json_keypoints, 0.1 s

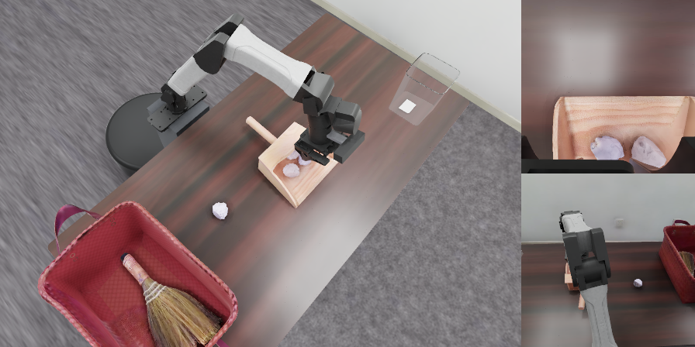R 432 118 72, 25 0 -97, -1 -100 0, 51. Camera 676 -361 959, -30 34 -89, 74 67 1
{"arm": {"points": [402.2, 118.5, 187.9, 432.2, 154.0, 71.7, 431.8, 82.5, 71.7]}}

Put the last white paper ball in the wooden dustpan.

{"arm": {"points": [391.1, 97.3, 239.6, 428.5, 139.4, 126.7, 430.9, 61.6, 125.4]}}
